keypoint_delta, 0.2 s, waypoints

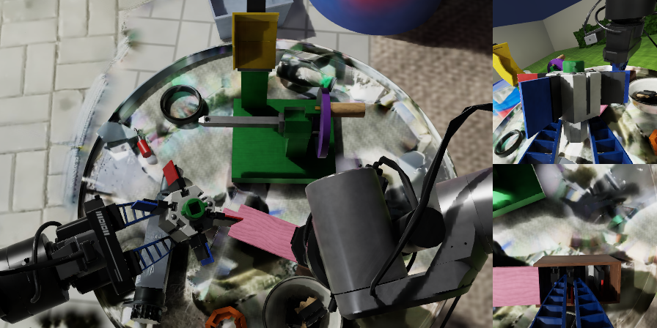R 123 746 187, 10 97 23, 92 0 -38, 9. L -89 671 219, 91 8 40, 37 26 -89, 30. Camera 797, 0 91 41, 100 0 0

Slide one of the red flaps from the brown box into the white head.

R500492501508499497492499504 L497509506489495527511510473
